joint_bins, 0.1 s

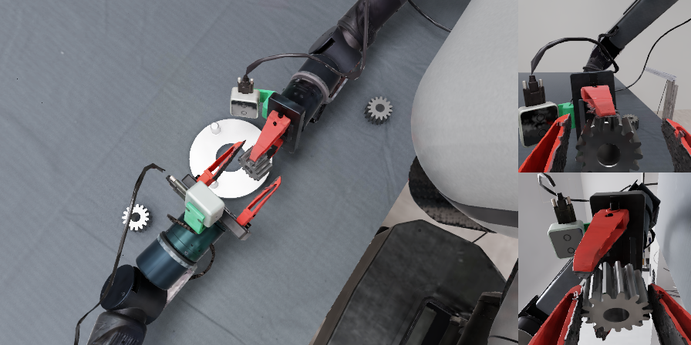R joints -6 141 -73 104 -30 -57, 292 5 131, 0 98 18, -6 18 -98, 42. L joints 1 140 -77 -88 40 130, 291 17 143, -20 -97 15, -98 20 0, 63. Camera 200 150 708, 14 -22 -96, -84 -54 0

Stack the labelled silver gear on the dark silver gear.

128 129 126 127 126 128 0 128 128 128 127 128 129 177
